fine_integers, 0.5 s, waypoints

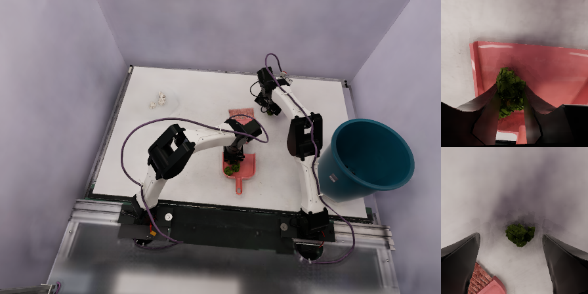R 538 -167 33, 46 -30 -84, -57 -82 -2, 74. L 252 -8 24, 21 3 -98, 14 -99 0, 24. Camera -161 19 947, 46 3 -89, 8 -100 1
53837,-16738,3324,27408,-8687,8191,7409,25226,-836,2436,-30972,-2138,-3331,2388

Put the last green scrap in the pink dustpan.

53478,-17272,2266,27147,-8768,7944,7468,25236,-855,2414,-30982,-2166,-3346,2194
